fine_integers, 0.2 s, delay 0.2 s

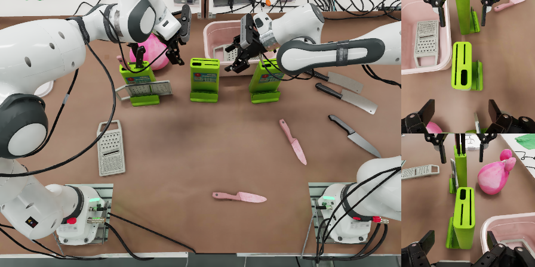R 532 -70 231, 5 70 -71, 100 -7 0, 84. L 536 100 265, 1 -35 -94, -100 7 -4, 83. Camera -45 29 1035, 32 1 -95, -1 -100 -1
53150,-6969,23126,-18355,-17102,-7499,8420,53636,10017,26454,19579,-21200,3920,8312

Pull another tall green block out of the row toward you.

53121,-6889,23021,-18279,-17016,-7502,8420,54108,7735,24542,19445,-20648,3672,8377
